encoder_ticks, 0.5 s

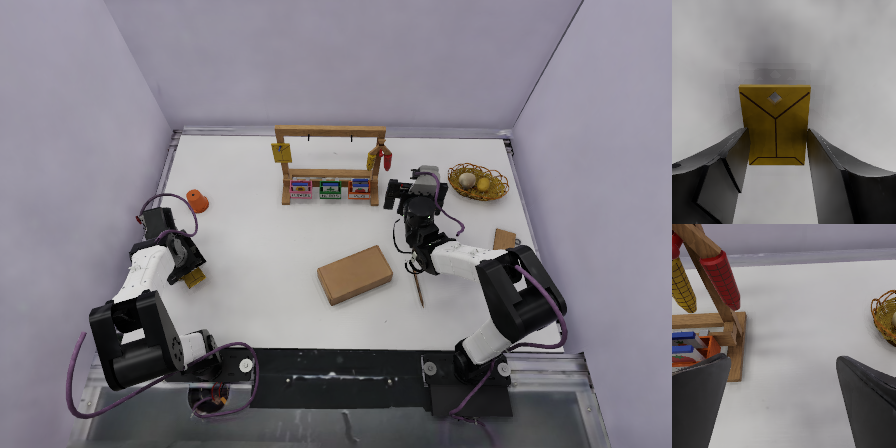R joints 25 93 38 44 29 5, 429 -186 155, 98 -6 -16, -7 -100 -2, 86. L joints 18 74 38 -30 -6 -18, 233 394 51, 33 22 -92, 62 -79 3, 49. Camera -149 10 974, 50 0 -87, 1 -100 1
2331,3102,2482,2551,2377,2101,86,2252,2894,2484,1703,1981,1843,49

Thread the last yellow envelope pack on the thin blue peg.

2191,2959,2476,2213,2243,2175,86,2063,2818,2474,1792,1897,1757,37
